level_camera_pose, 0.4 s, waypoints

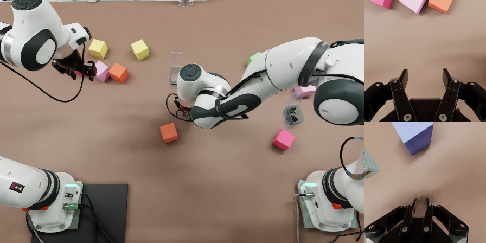R 15 1021 412, -1 100 -1, 80 0 -60, 32. L -376 794 473, 0 100 0, 99 0 -11, 63. Camera 1036, -1 94 35, 100 1 0
R504755353499600499580500440032 L406699368500600500599500489063

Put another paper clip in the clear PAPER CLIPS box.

R503756354500600500580500440024 L406699368500600500599500489062
